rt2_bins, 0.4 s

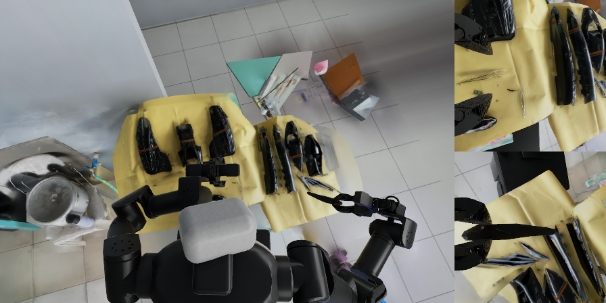R 262 -512 6, 22 50 -84, 95 -29 7, 23. L 372 -11 88, 21 -35 -91, -98 -2 -22, 66. Camera 69 -32 1204, 34 1 -94, 1 -100 0

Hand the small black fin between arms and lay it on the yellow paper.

0 128 128 124 128 128 128 255 127 132 129 128 128 128 72
